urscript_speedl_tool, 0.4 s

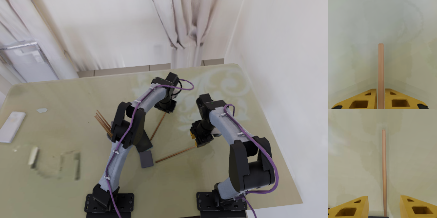R 121 837 333, -23 97 -10, 37 -1 -93, 24. L -9 902 528, 5 99 10, 91 0 -42, 3. Camera 915, -2 86 51, 100 2 0

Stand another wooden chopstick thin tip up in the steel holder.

speedl(in_tool([0.000, 0.000, 0.000, 0.00, 0.00, 0.00]), a=5) # right
rq_move(188) # right
speedl(in_tool([0.006, 0.003, -0.056, 0.03, -0.07, -0.02]), a=5) # left
rq_move(255) # left
